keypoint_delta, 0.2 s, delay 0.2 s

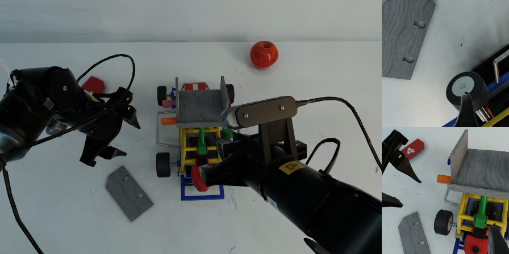R 57 401 223, -35 61 71, 93 15 34, 21. L -124 522 303, 31 93 21, 43 -33 84, 50. Camera 684, 0 85 53, 100 0 0

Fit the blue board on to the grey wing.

R512477469455497457446508470 L513552483473524497406504469
